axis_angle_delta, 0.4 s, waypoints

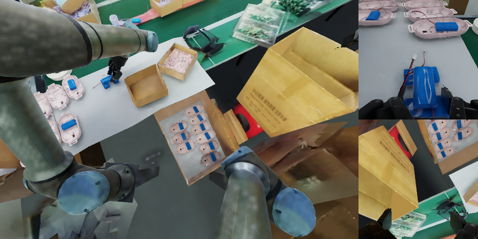R 374 -368 436, 49 0 -87, 2 100 1, 88. L 566 476 31, -39 63 -67, 85 53 -1, 56. Camera 110 5 646, 32 5 -95, 7 -100 -3

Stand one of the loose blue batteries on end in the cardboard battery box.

left position: 0.0 0.0 0.0; rotation: -0.98 -0.04 0.19 0.1; gripper: 1.5
